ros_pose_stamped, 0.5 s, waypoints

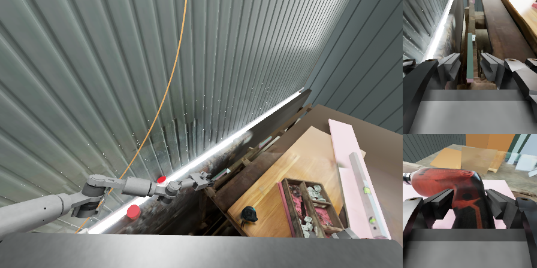R 28 -728 81, -44 -72 -54, -86 51 3, 57. L 567 -69 57, 50 -58 -64, -76 -65 1, 39. Base. Camera 102 1 906, 72 0 -69, 1 -100 1
right_pose: {position: {x: 0.0284, y: -0.7280, z: 0.0807}, orientation: {x: 0.440, y: -0.758, z: 0.229, w: 0.424}}
right_gripper: {position: 0.0567}
left_pose: {position: {x: 0.5668, y: -0.0686, z: 0.0568}, orientation: {x: 0.824, y: -0.377, z: 0.383, w: 0.180}}
left_gripper: {position: 0.0386}
base: {forward: 0.0000, left: 0.0000, turn_left: 0.000}

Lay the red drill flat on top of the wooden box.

right_pose: {position: {x: 0.0294, y: -0.7299, z: 0.1526}, orientation: {x: 0.442, y: -0.760, z: 0.225, w: 0.421}}
right_gripper: {position: 0.0160}
left_pose: {position: {x: 0.5667, y: -0.0685, z: 0.0567}, orientation: {x: 0.824, y: -0.377, z: 0.382, w: 0.180}}
left_gripper: {position: 0.0402}
